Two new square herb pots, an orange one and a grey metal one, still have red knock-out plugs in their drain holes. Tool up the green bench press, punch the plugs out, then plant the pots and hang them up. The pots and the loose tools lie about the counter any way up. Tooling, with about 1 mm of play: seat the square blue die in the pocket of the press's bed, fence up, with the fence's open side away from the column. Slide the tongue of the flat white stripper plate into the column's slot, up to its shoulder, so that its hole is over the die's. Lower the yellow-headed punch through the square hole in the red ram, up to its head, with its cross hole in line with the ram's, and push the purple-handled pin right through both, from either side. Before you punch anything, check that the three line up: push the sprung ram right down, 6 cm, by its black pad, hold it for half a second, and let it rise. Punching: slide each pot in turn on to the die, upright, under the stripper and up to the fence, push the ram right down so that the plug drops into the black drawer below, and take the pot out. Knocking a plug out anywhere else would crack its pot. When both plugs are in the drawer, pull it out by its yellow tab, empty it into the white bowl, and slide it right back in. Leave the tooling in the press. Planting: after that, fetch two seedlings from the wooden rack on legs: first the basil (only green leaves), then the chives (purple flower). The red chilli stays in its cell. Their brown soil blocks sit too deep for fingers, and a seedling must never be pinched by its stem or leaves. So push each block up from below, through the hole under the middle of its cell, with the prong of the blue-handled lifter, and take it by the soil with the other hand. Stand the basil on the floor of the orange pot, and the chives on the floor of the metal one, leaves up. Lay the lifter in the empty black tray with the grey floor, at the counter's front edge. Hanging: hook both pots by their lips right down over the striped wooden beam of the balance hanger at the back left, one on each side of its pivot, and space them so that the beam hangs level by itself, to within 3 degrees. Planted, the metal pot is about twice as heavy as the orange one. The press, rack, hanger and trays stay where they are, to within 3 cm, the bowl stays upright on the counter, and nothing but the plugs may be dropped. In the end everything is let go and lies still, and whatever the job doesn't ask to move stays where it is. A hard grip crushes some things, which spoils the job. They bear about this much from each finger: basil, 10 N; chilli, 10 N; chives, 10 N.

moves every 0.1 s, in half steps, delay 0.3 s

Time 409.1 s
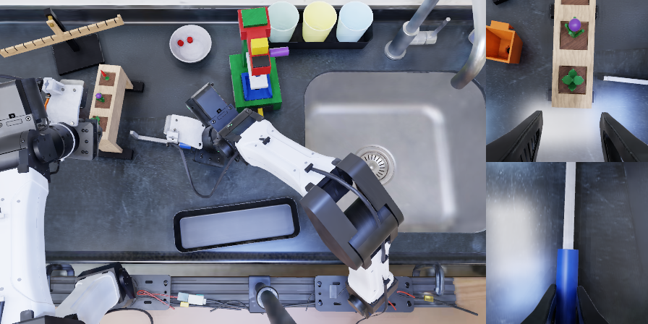C576 R472716316455589510514495599016 L425682312504589544600499493047

R499502493 L501494513507502499500
L498498507
L500498503
hold
hold
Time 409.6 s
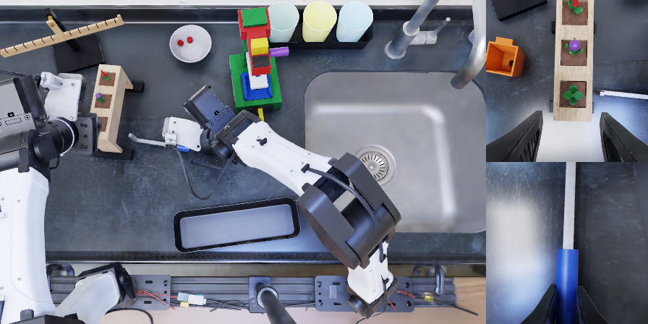C576 R471717314455589509514497599016 L425680316505587550600499492047

hold
R495502504502500499490
R488504510504502499490
R481504511506502498490
R475502511507502499490
R477502507505502496490
R483504504502502493490
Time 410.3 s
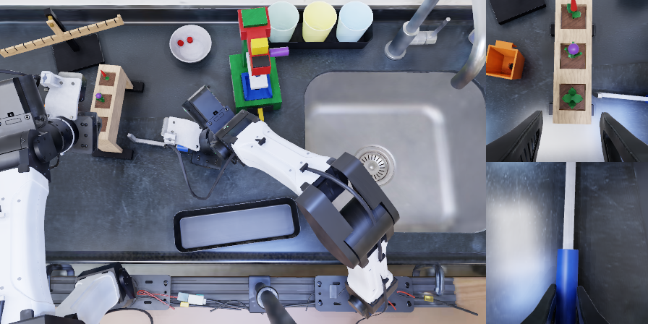C576 R470717314455589508514498599016 L425680316505586551600499491047

R482504507502504493490
R485506507501504492490
R497508505501504492490
R497508505501504492490
R500506506502504493490
